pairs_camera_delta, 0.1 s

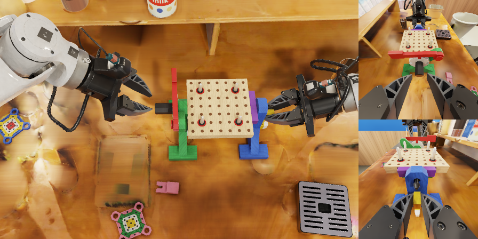R 213 -12 771, -86 22 45, -1 -90 43, 14. L -70 -39 701, 69 29 66, 2 90 -43, 43. Camera 784, 0 -42 -91

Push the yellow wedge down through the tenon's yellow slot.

R: position x=+0 y=+2 z=+5 rotation rx=+0.0 ry=+0.0 rz=-0.1 grip=-14 | L: position x=+0 y=+0 z=+0 rotation rx=+0.1 ry=+0.0 rz=-0.1 grip=+1
